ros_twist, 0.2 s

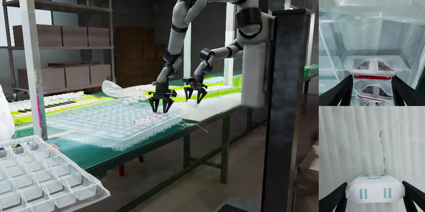R 303 34 31, 3 35 -94, 100 -7 1, 65. L 288 336 24, -1 17 -99, -99 -11 -1, 48. Camera -451 1287 304, 60 -77 -20, -79 -61 -1

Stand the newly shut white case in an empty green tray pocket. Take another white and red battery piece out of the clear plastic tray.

right_twist: {linear: {x: 0.000, y: 0.000, z: 0.000}, angular: {x: 0.00, y: 0.00, z: 0.00}}
right_gripper: {position: 0.060}
left_twist: {linear: {x: -0.003, y: -0.018, z: 0.000}, angular: {x: 0.00, y: 0.00, z: 0.00}}
left_gripper: {position: 0.047}
